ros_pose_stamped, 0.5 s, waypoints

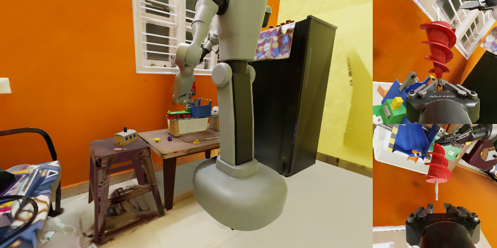R 441 32 548, 46 47 -76, -46 85 25, 25. L 356 55 335, 60 -80 -3, -65 -51 55, 10. Camera -814 885 450, 81 -53 -25, -54 -84 1
right_pose: {position: {x: 0.4407, y: 0.0324, z: 0.5478}, orientation: {x: -0.189, y: 0.917, z: 0.197, w: 0.289}}
right_gripper: {position: 0.0250}
left_pose: {position: {x: 0.3558, y: 0.0547, z: 0.3352}, orientation: {x: 0.708, y: -0.120, z: 0.507, w: 0.478}}
left_gripper: {position: 0.0096}

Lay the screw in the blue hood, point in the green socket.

right_pose: {position: {x: 0.4788, y: 0.0670, z: 0.4868}, orientation: {x: -0.184, y: 0.917, z: 0.198, w: 0.293}}
right_gripper: {position: 0.0244}
left_pose: {position: {x: 0.3552, y: 0.0520, z: 0.3372}, orientation: {x: 0.708, y: -0.117, z: 0.505, w: 0.479}}
left_gripper: {position: 0.0000}
